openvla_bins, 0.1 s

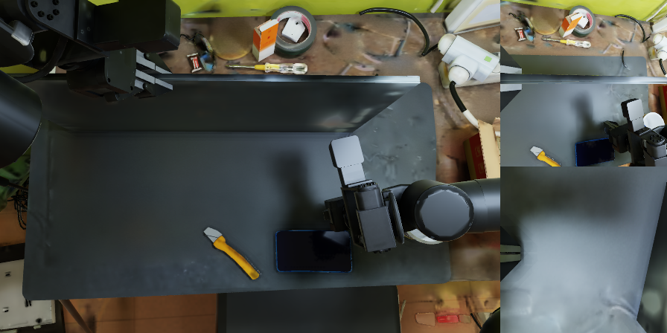R 170 80 854, -6 2 100, 97 -22 7, 3. L -118 -111 559, 43 9 90, 0 100 -10, 10. Camera 867, 2 -23 -97

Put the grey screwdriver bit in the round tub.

129 126 117 129 126 120 0 128 128 128 128 128 128 0
